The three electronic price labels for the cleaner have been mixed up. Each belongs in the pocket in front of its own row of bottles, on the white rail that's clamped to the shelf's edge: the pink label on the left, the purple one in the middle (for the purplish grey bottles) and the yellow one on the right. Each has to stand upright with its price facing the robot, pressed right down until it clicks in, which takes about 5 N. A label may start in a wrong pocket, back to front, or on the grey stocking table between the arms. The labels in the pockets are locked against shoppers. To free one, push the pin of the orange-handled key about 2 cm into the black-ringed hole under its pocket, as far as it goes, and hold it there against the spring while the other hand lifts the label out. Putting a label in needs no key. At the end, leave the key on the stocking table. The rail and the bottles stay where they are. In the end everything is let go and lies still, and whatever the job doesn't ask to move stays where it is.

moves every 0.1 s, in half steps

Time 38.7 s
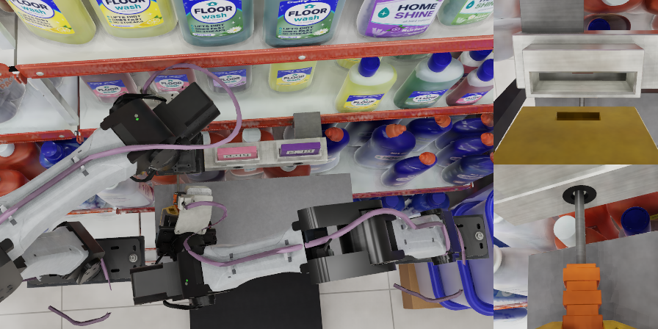C578 R465769289474565571594534503015 L464746306499599512600500506068

R517468455507494490490 L503484492
R547468459505494486490 L503482492
R577476465501494480490 L503482492
R573488463499492482490 L502484496
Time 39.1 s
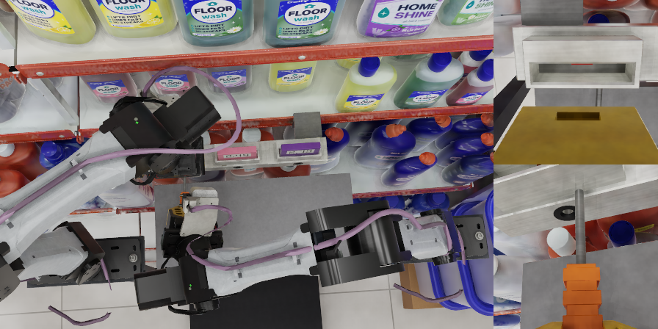C578 R469765289477563574595530504015 L464745305500599512600500506068

R583496463497492480490 L503488492
R587506462497492478490 L503490486
R587510464497492478490 L503490484
R591506464496492476490 L500500466
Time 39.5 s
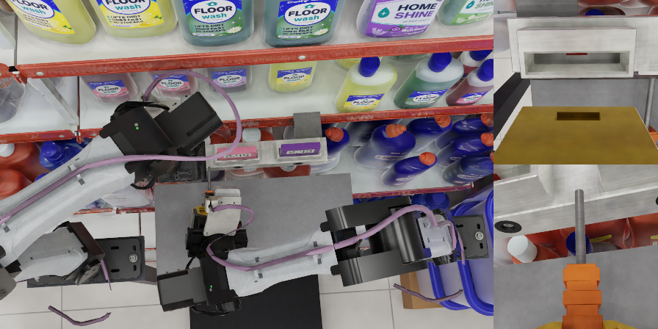C578 R480764289481564575597523504015 L465745303501599512600499505068

R595506464496494476490 L499512448
R588506466495494478490 L496518446
R588508466493494478490 L496524440
R588510466493494478490 L496526436502494504490
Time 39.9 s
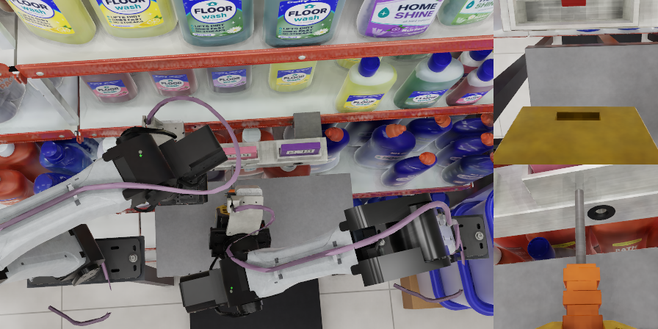C578 R491763290485564576598517505015 L465747293501599511600499502068

R594512466494494476490 L499532424502494502490
R575512465491496477490 L499522450504492502490
R582512467492496475490 L501528456504488500490
R594512470492496473490 L505540456506488500490
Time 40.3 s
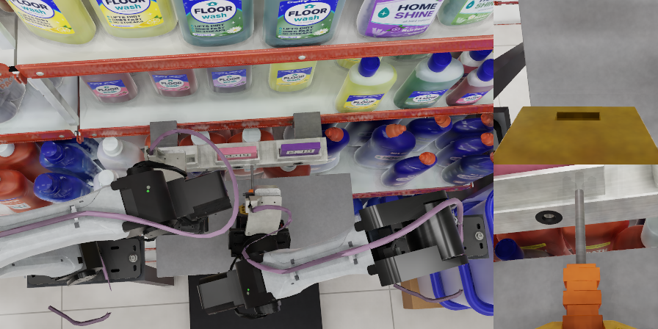C578 R500763290489564576599511505015 L465752282500599511600500502068

R598512470492496473490 L503542456506492500490
R596510470492496473490 L504542474504492500490
R588510472492498475490 L506538496506490498490
R588512474494498474490 L504540504506492498490
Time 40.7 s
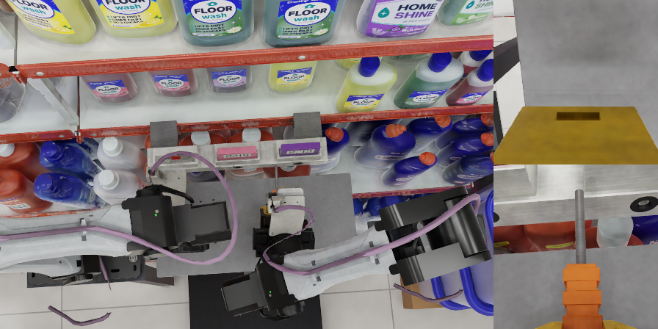C578 R510764289493565576600505505015 L465759277499599511600500504068

R582510475494498476490 L504536502506496500490
R566510474493498478490 L504526504
R552508475493498482490 L506524504
R540508475493498484490 L504524504
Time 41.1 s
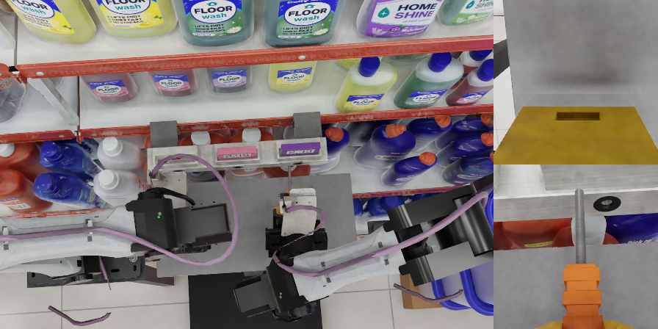C578 R515764289495565576600502505015 L466763277500599511600499505068

R538508476493496484490 L500526504
R536508476495496484490 L498522504
R536508476495496484490 L500522504
R531506480495498486490 L500522504
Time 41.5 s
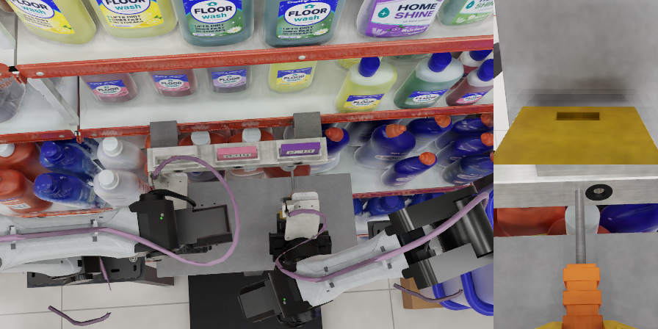C578 R517765287496566575600499507015 L466766277501599511600499506068

R525504492497500488490 L498524504
R516500497499502492490 L498518504
R508498499 L498512504
L498508504
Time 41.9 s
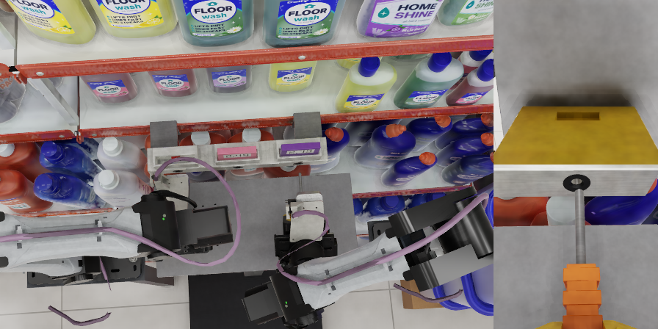C578 R520765286499567574600494506015 L466768277501599511600498506068

L496506504
R496500500 L494506504504500504490
R494500500 L492506503504500506490
R494500500 L494506502
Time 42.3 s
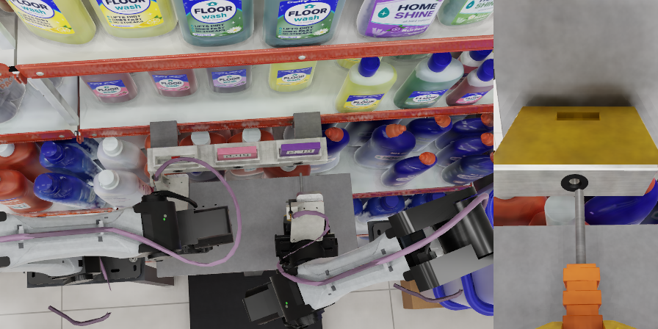C578 R520765286500567574600494506015 L466768277500599512600499506068

R494500500 L496504502
R496500500 L496502502
R494500500 L496502502
R496500500 L496502502
R496500500 L496502502
R496500500 L496502502
R496500500 L496502502
R496500500 L496502502
R496500500 L496502502
R496500500 L496502502
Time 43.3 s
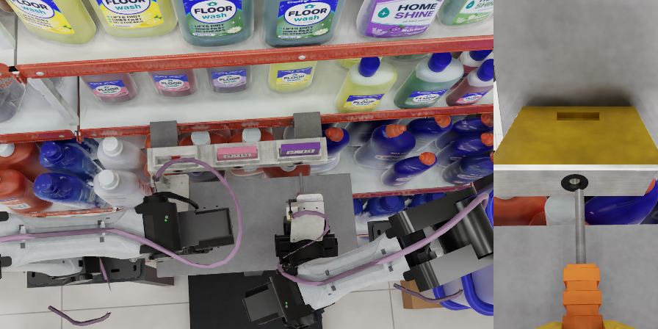C578 R520765286500567574600494506015 L466768277500599513600499505068

R496500500 L496502502500500502519
L496502502500500502519
L496502502500500500514
hold
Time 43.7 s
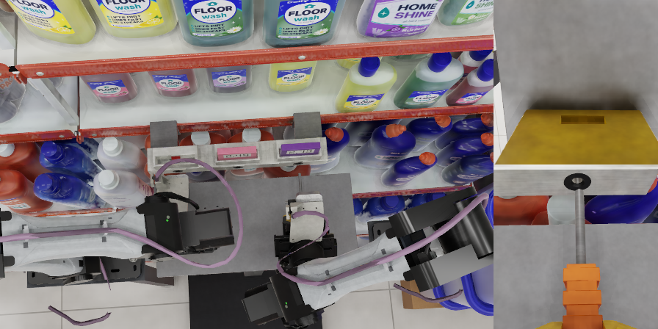C578 R520765286499568574600495506015 L465769278498599513600501505085

hold
L504496498
L504496498
L504496498
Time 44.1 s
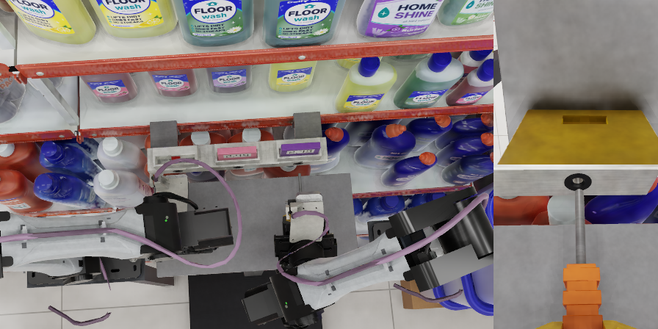C578 R520765286499568574600495506015 L465769278499599513600501505085

L504474498
L504452498
L512434507
L517426515
